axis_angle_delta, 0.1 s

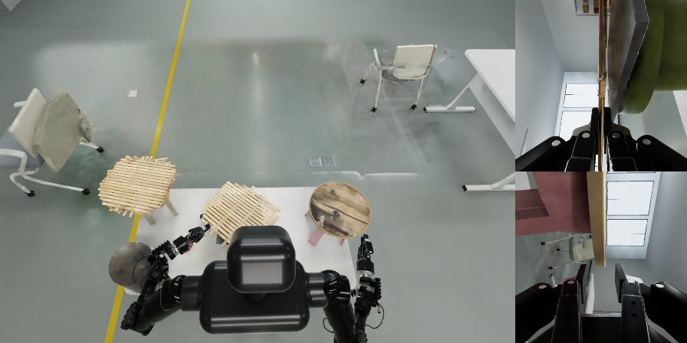R 252 -527 251, 97 -24 -5, 5 -2 100, 31. L 311 211 276, 60 -80 -1, -1 1 -100, 7. Camera -95 5 1431, 52 -3 -85, -2 -100 2

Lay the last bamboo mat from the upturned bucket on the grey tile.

right position: 0.0 0.0 0.0; rotation: 0.58 -0.34 -0.74 0.1; gripper: 3.2
left position: 0.2 -0.1 -0.7; rotation: -0.06 -0.22 0.97 0.2; gripper: 0.0
